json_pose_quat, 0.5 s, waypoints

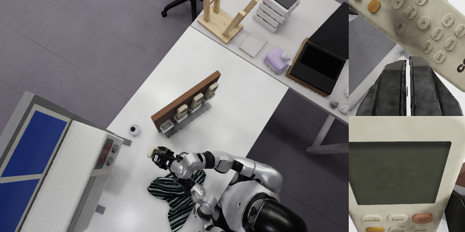R 433 14 226, 73 1 -69, 15 -98 15, 46. L 363 27 191, 96 -19 -19, -26 -76 -60, 0. Camera 352 8 1089, 12 -19 -97, -85 -53 0
{"right": {"position": [0.433, 0.014, 0.226], "rotation": [0.038, 0.913, 0.099, 0.393], "gripper": 0.046}, "left": {"position": [0.363, 0.027, 0.191], "rotation": [0.146, -0.701, 0.318, -0.621], "gripper": 0.000}}

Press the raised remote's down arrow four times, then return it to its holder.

{"right": {"position": [0.441, -0.029, 0.270], "rotation": [0.056, 0.880, 0.016, 0.472], "gripper": 0.001}, "left": {"position": [0.356, 0.035, 0.189], "rotation": [0.146, -0.703, 0.318, -0.619]}}
